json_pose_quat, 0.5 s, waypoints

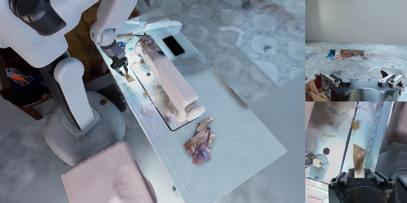R 212 -251 70, 11 -13 -99, -99 11 -12, 24. L 536 218 202, 95 -14 -29, -15 -99 -1, 102. Camera -165 -776 945, 35 31 -89, 65 -76 -1
{"right": {"position": [0.212, -0.251, 0.070], "rotation": [0.004, 0.661, -0.745, 0.085], "gripper": 0.024}, "left": {"position": [0.536, 0.218, 0.202], "rotation": [0.041, 0.800, -0.061, 0.595], "gripper": 0.102}}

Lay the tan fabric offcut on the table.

{"right": {"position": [0.243, -0.114, 0.057], "rotation": [-0.027, 0.584, -0.809, 0.066], "gripper": 0.000}}
